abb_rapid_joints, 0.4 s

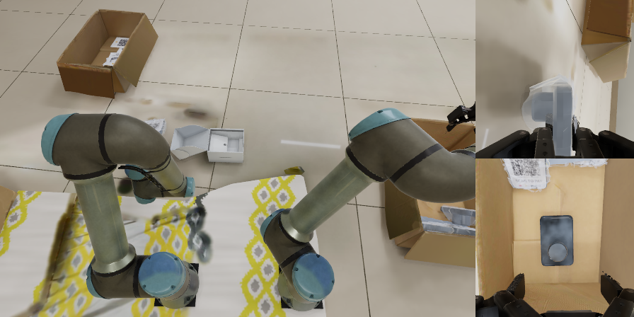R joints 29 -58 56 -88 -90 -53, 467 -770 272, 0 0 -100, 11 99 0, 88. L joints 91 -57 136 -231 -82 86, 582 389 94, 87 16 -47, 47 9 88, 21. Camera -126 -11 1005, 54 2 -84, 2 -100 -1
T_ROB_R: MoveAbsJ [29.0,-57.9,55.9,-88.4,-90.3,-53.5], vmax, fine, tool0;
T_ROB_R: g_MoveTo 87.6;
T_ROB_L: MoveAbsJ [90.7,-56.7,135.9,-230.7,-82.1,85.9], vmax, fine, tool0;
T_ROB_L: g_MoveTo 21.0;

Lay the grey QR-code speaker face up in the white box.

T_ROB_R: g_MoveTo 87.4;
T_ROB_L: MoveAbsJ [91.3,-57.8,135.7,-229.4,-83.3,86.6], vmax, fine, tool0;
T_ROB_L: g_MoveTo 0.0;
